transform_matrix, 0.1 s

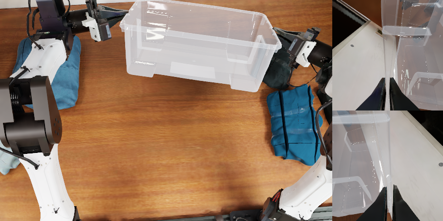R 454 -302 210, 63 77 -6, 50 -35 79, 7. L 531 89 223, 19 -98 -6, -58 -7 -81, 7. Camera -9 29 876, 37 -4 -93, -8 -100 1
right matrix: -0.590 0.505 0.630 0.454 0.530 -0.347 0.774 -0.302 0.609 0.790 -0.063 0.210; gripper: 0.007
left matrix: -0.789 -0.584 0.191 0.531 -0.188 -0.067 -0.980 0.089 0.585 -0.809 -0.057 0.223; gripper: 0.007

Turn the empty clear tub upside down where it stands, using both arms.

right matrix: -0.552 0.633 0.543 0.452 0.390 -0.380 0.839 -0.273 0.737 0.674 -0.037 0.240; gripper: 0.000
left matrix: -0.660 -0.742 0.119 0.518 -0.107 -0.063 -0.992 0.073 0.744 -0.667 -0.038 0.252; gripper: 0.000
